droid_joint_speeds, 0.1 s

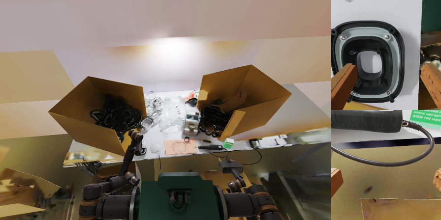R joints 76 -84 70 128 -18 -64 -158, 360 -431 50, 79 0 -61, 0 -100 0, 72. L joints -114 -106 118 -108 -3 133 56, 443 256 71, 1 -9 -100, -100 0 -1, 49. Camera -108 50 1204, 66 -1 -75, -2 -100 -1

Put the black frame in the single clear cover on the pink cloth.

[0.00, 0.00, 0.00, 0.00, 0.00, 0.00, 0.00, 0.00, 0.17, 0.12, 0.02, 0.02, 0.02, -0.16, 0.05, 0.39]
